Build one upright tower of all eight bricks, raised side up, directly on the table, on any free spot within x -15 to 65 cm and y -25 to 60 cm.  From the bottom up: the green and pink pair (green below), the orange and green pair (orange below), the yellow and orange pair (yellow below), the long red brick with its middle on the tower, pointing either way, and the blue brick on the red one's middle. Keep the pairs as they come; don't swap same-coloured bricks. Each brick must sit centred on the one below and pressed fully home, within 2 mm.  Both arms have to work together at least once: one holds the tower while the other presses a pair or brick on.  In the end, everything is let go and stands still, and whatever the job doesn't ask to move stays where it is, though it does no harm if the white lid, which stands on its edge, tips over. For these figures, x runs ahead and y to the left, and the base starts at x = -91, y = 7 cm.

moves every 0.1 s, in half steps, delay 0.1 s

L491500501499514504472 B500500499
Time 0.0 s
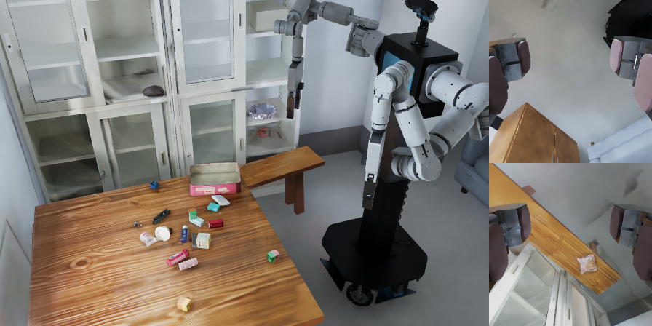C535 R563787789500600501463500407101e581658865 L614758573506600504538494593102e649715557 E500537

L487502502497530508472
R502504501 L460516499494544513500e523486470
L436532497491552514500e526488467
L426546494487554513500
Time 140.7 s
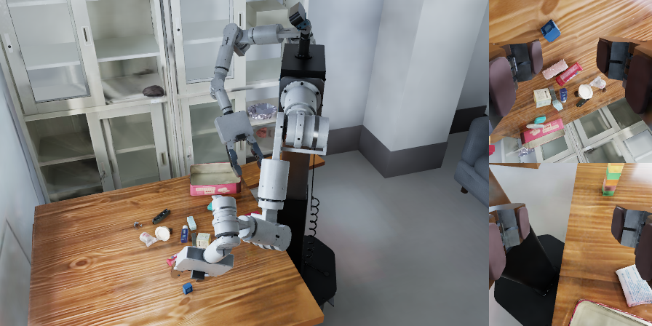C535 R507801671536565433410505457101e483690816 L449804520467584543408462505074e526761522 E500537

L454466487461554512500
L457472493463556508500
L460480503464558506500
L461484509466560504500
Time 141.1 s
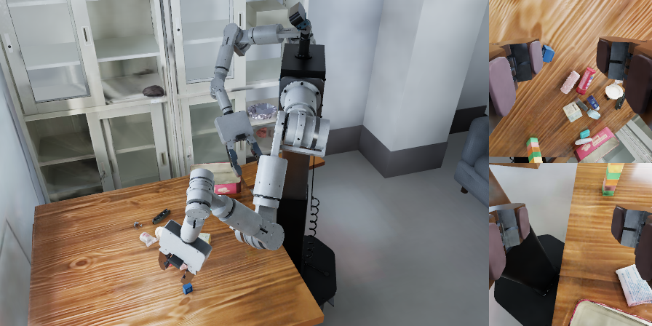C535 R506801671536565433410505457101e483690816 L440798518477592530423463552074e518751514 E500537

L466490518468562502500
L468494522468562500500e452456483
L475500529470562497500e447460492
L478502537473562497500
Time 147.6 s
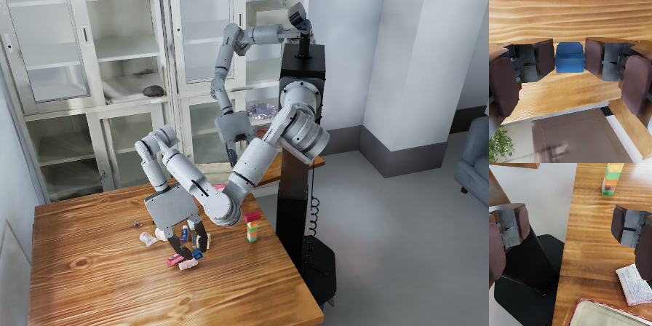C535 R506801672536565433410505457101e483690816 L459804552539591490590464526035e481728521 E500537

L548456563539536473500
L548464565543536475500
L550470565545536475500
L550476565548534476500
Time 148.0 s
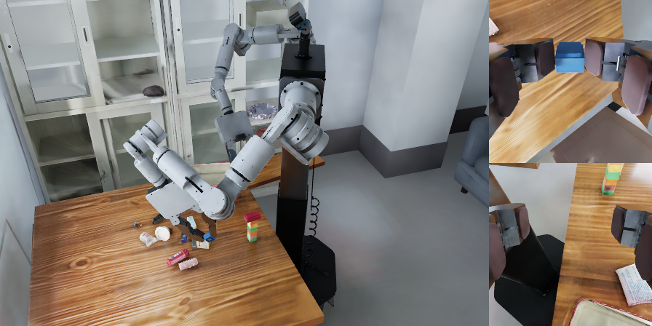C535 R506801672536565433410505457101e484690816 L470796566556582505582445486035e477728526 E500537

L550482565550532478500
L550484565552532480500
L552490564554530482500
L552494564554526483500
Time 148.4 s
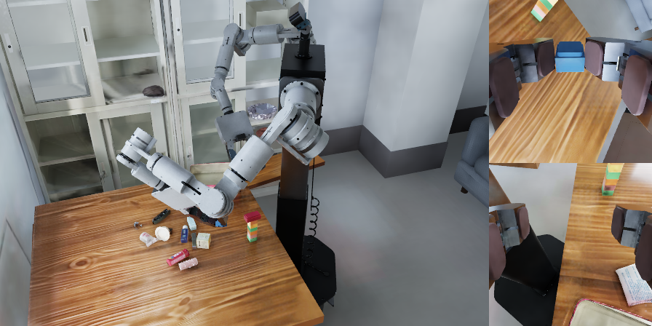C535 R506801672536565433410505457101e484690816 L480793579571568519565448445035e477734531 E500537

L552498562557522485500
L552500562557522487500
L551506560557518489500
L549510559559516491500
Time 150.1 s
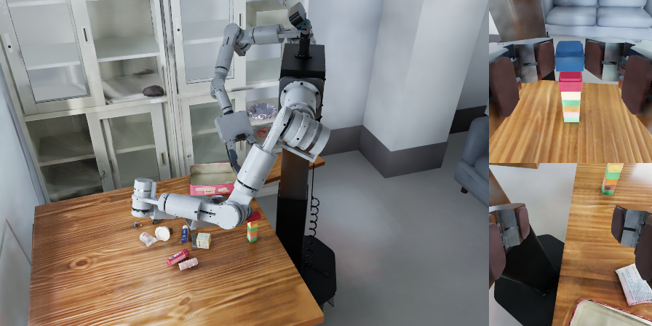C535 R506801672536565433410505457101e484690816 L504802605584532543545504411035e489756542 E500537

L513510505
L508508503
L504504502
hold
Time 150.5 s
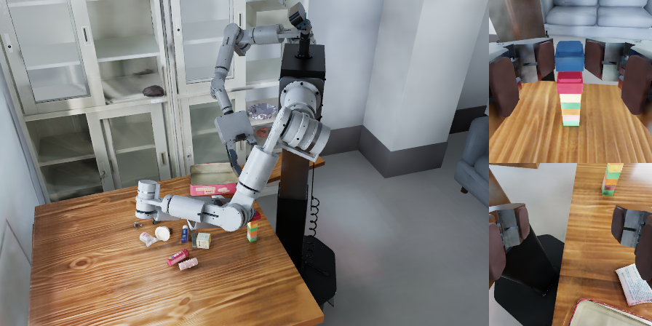C535 R506801672536565433410505457101e484690816 L506804605584532543545504411035e491757541 E500537

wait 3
L502502502
L504502502
hold
L502502502
L502504502
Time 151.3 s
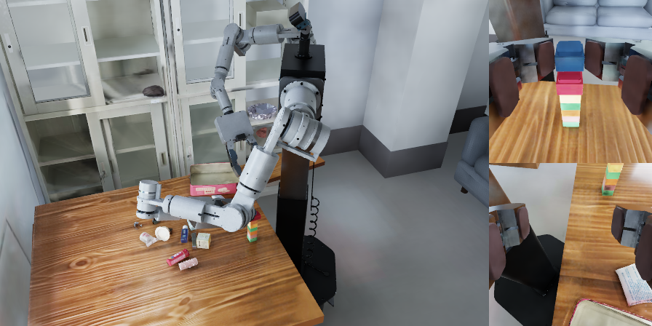C535 R506801672536565433410505457101e484690816 L506804606584532543545504411035e491758541 E500537

hold
L504502500
L504502502
hold
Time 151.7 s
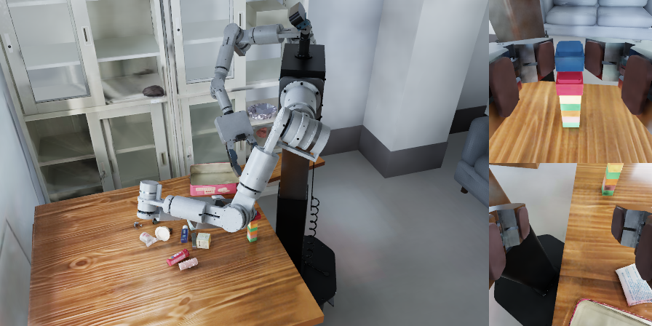C535 R506801672536565433410505457101e484690816 L507805606584532543545504411035e492758541 E500537

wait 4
L500502500
L500504500
L502504502
L504504502
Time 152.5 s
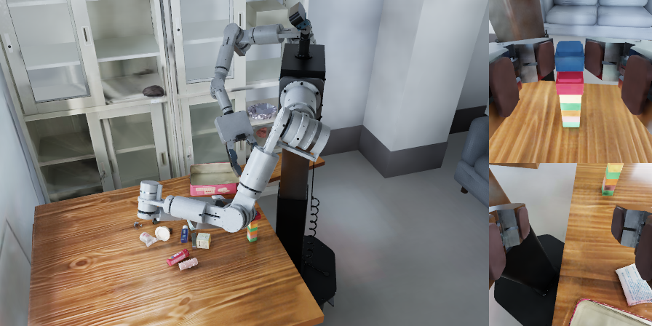C535 R506801672536565433410505457101e484690816 L507805606584532543545503411035e492759541 E500537

L504504502
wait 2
L500502500
L500504502
L500500500
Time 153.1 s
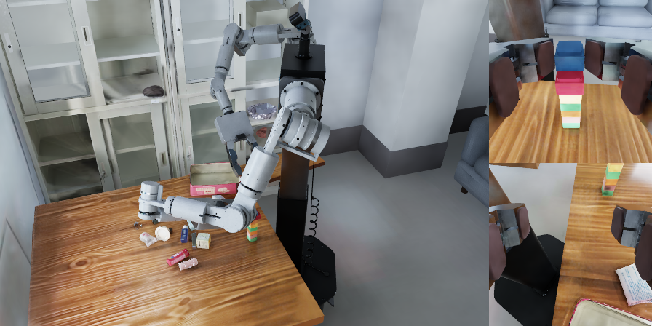C535 R506801672536565433410505457101e484690816 L508806606584532543545504411035e493759542 E500537

L500500500
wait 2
L500494500
L500486500
L478478488
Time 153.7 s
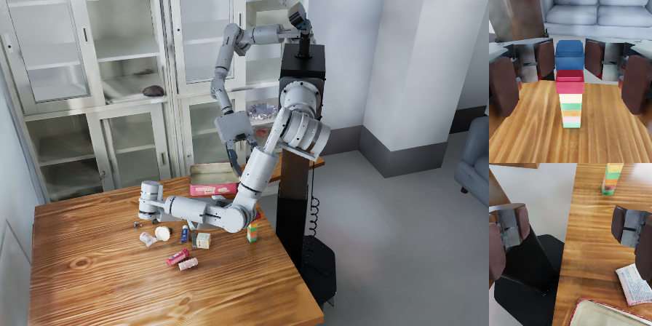C535 R506801672536565433410505457101e484690816 L508805607584532543545503411035e492758542 E500537

L459470477
L479488490
L509510507
L517514510
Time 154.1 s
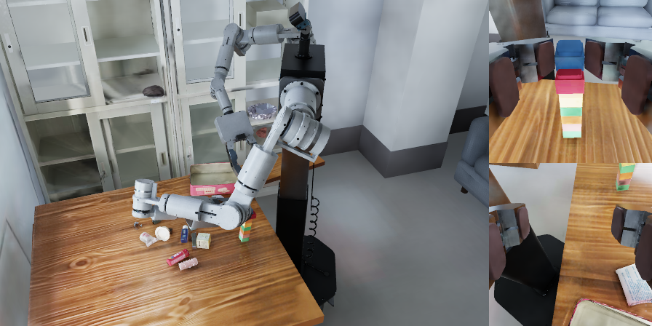C535 R506801672535565433410505457101e483690816 L504803605584532543545504411035e489756542 E500537

L515512506
L508508503
L506504501
hold
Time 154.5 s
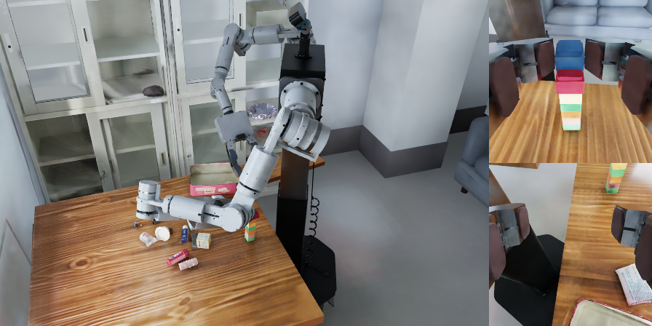C535 R506801672536565433410505457101e484690816 L506804606584532543545504411035e491758542 E500537

hold
hold
hold
hold
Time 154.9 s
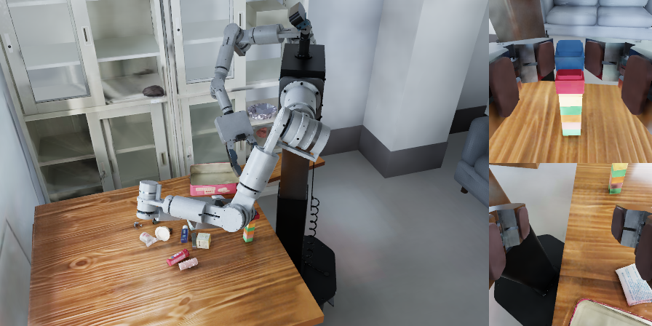C535 R506801672536565433410505457101e484690816 L506804606584532543545504411035e492758542 E500537

hold
hold
hold
hold
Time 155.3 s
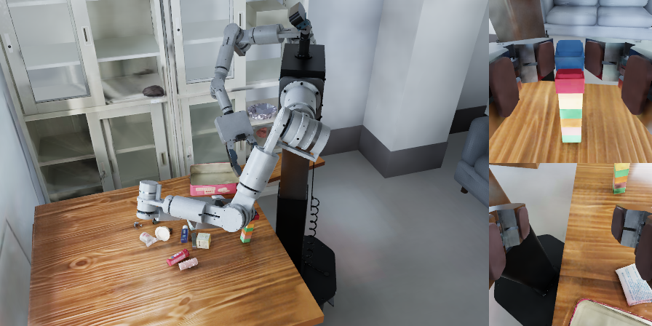C535 R506801672536565433410505457101e484690816 L506804606584532543545504411035e492758542 E500537

hold
hold
hold
hold
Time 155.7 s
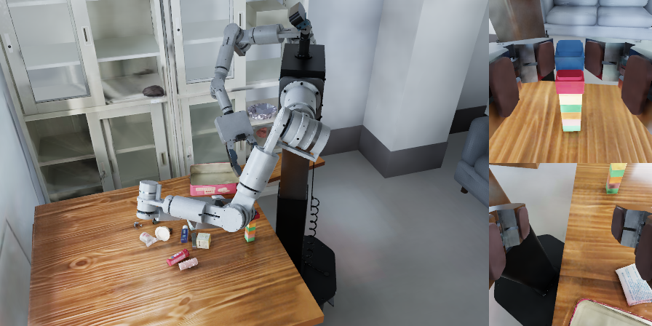C535 R506801672536565433410505457101e484690816 L506804606584532543545504411035e492758542 E500537

hold
hold
hold
hold
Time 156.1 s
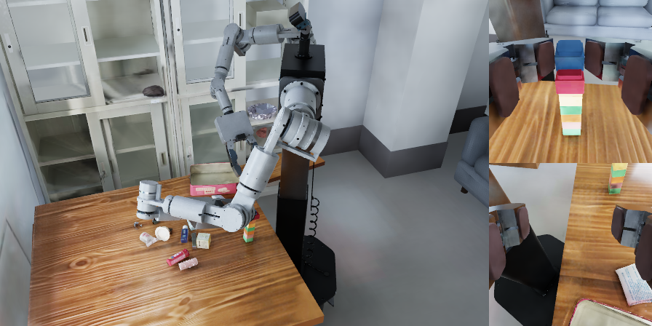C535 R506801672536565433410505457101e484690816 L506804606584532543545504411035e492758542 E500537

hold
hold
hold
hold
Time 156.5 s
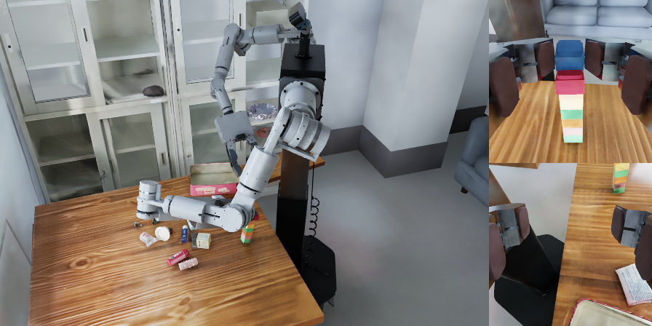C535 R506801672536565433410505457101e484690816 L506804606584532543545504411035e492758542 E500537

hold
hold
hold
hold
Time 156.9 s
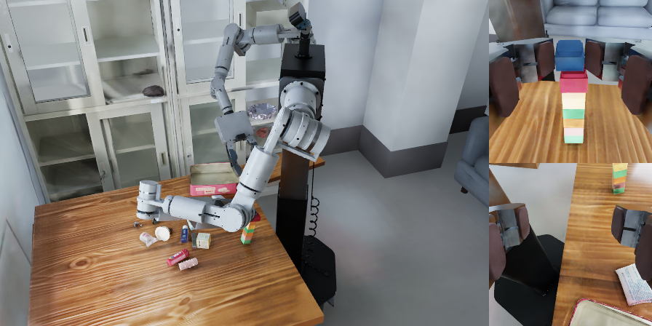C535 R506801672536565433410505457101e484690816 L506804606584532543545504411035e492758542 E500537

hold
L500502500
L500504500
L502504500
L502504500
L502506500
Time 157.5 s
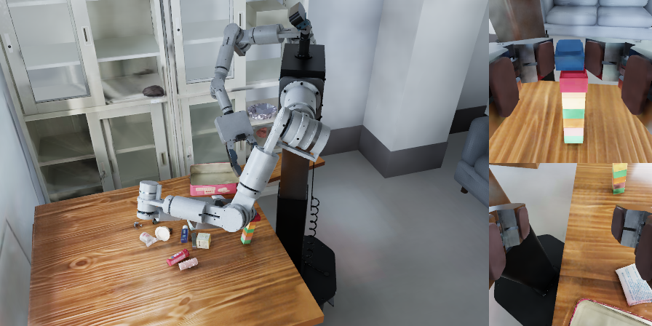C535 R506801672536565433410505457101e484690816 L507805606584532543545504411035e492758542 E500537

L502506500
L502504500
L500504500
hold
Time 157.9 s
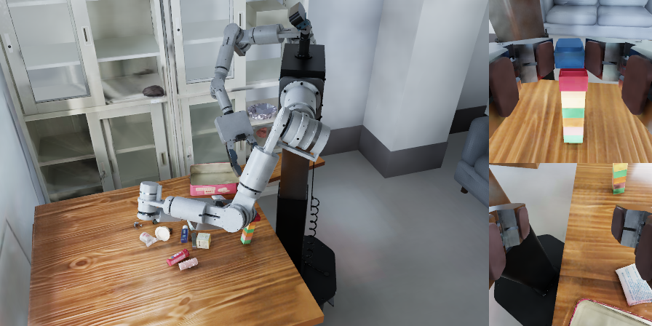C535 R506801672536565433410505457101e484690816 L507806606584532543545504411035e492759542 E500537

L500504500
L500504500
L500504500
L500506500
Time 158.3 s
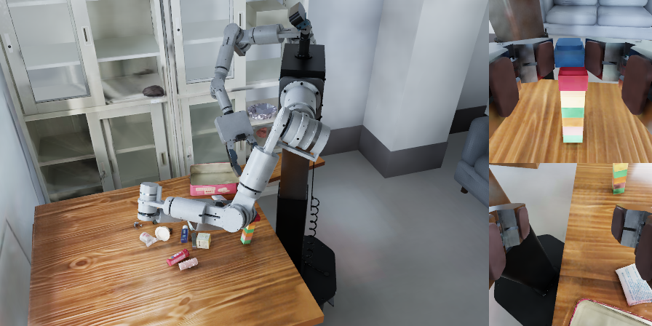C535 R506801672536565433410505457101e484690816 L507807605584532543545503411035e492759542 E500537

L500504500
hold
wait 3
L500490500
L500480500
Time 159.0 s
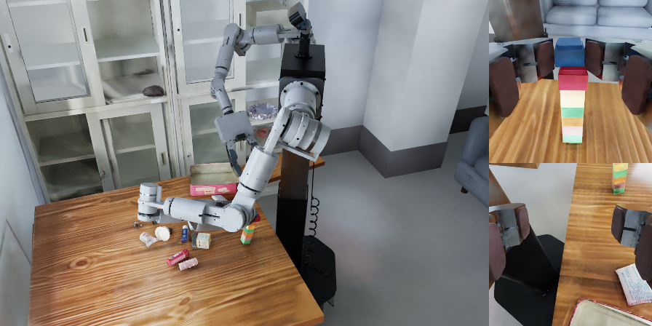C535 R506801672536565433410505457101e484690816 L507807606584532543544503410035e492759542 E500537

L500488500
hold
hold
hold
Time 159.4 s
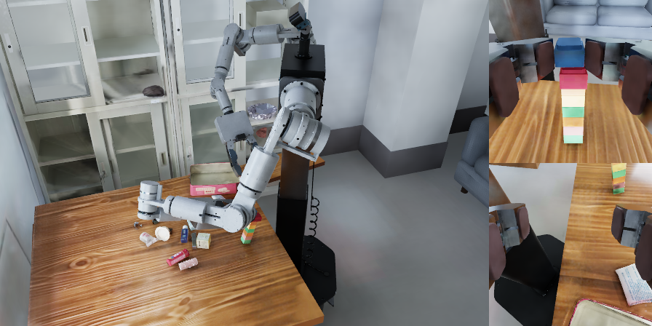C535 R506801672536565433410505457101e484691816 L507805606584532543545503411035e492759542 E500537

hold
R485498496496500500500
R471496489492498503500
R470508467486498504500
R476520447482498504500
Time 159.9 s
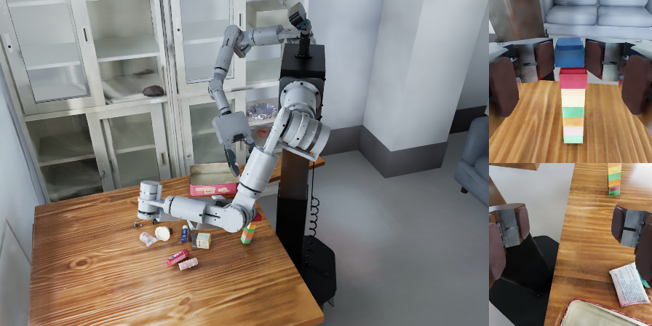C535 R501801669535562430410500456101e484696816 L507805606584532543545503411035e492759542 E500537

R490528435482498504500
R502532429485498506500e498572466
R505534427484498504500e499570462
R506534429484498504500
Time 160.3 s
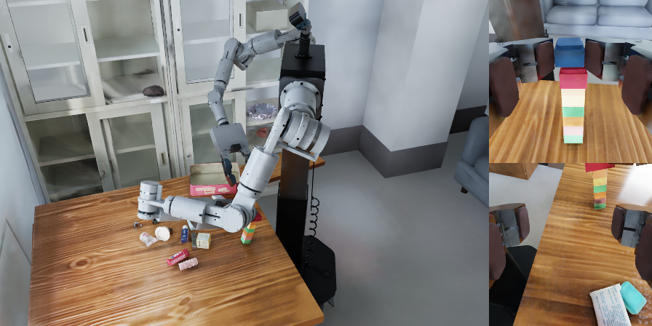C535 R500808655534554423411491455101e484712811 L507805606584532543545503411035e492759542 E500537

R502534429486500504500
R498532430486500504500
R495534428486498504500
R495534428486498504500e509556439
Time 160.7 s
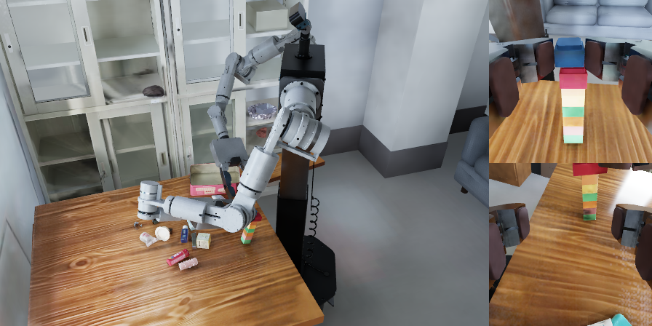C535 R499816641532548418412483455101e486727801 L507805606584532543545503411035e492759542 E500537

R497532426487500506500e511550436
R501534427489500505500
R502530435488500503500
R501524441488500503500
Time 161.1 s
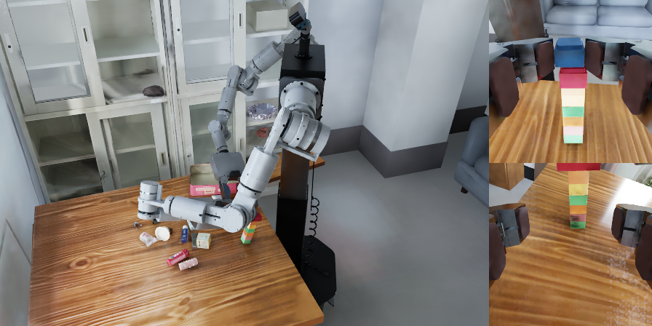C535 R498823626531541414413475457101e489738790 L507805606584532543545503411035e492759542 E500537

R505518455490500503500e515528456
R506512465492500501500e510516465
R504508483
R502502496
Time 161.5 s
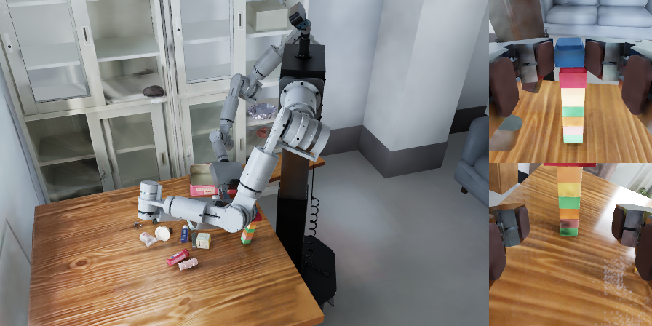C535 R498826619530537412413472458101e492744783 L507805606584532543545503411035e492759542 E500537

hold
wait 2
R510504481498498502460
R518508464496498502460
R521512455496498500508
